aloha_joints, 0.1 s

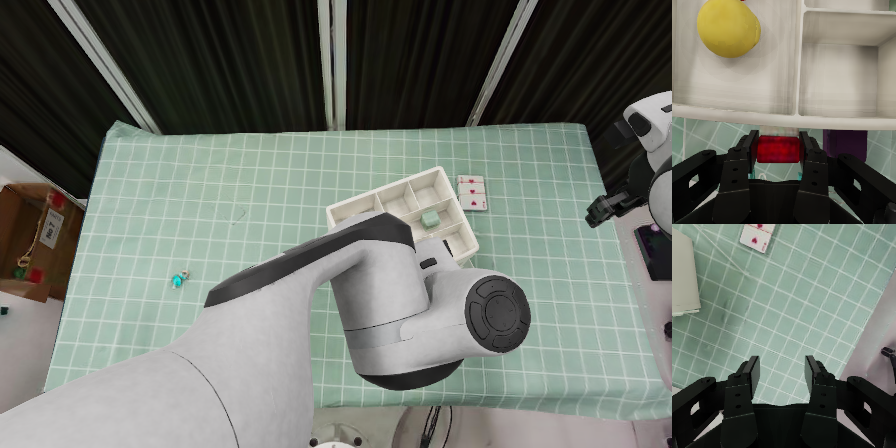R joints 70 -35 -79 -125 -37 113 -60, 490 -410 272, 0 0 -100, 41 -91 0, 41. L joints 16 5 -65 -137 30 140 -142, 357 -113 173, 23 10 -97, 42 -91 0, 35. Camera 202 -8 875, 39 3 -92, 5 -100 -2
[0.274, 0.088, -1.139, -2.391, 0.518, 2.438, -2.472, 0.41, 1.215, -0.607, -1.384, -2.179, -0.651, 1.967, -1.049, 0.48]

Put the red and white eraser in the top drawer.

[0.255, 0.122, -1.119, -2.391, 0.576, 2.440, -2.515, 0.00, 1.215, -0.607, -1.384, -2.179, -0.651, 1.967, -1.049, 0.48]
